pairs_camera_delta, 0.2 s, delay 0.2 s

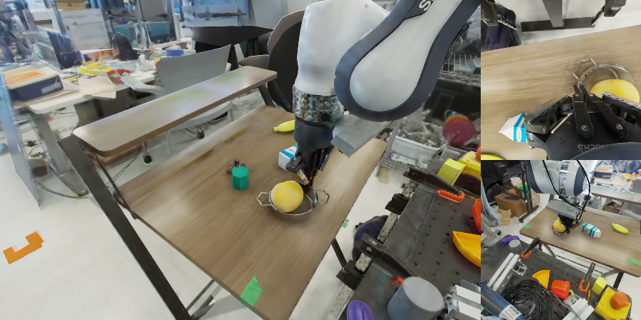R 140 54 550, 2 82 57, -71 41 -57, 7. Camera 401, 1 -81 -58

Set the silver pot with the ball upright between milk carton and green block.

position x=-13 y=+5 z=+10 rotation rx=+0.9 ry=-0.9 rz=+0.8 grip=-7
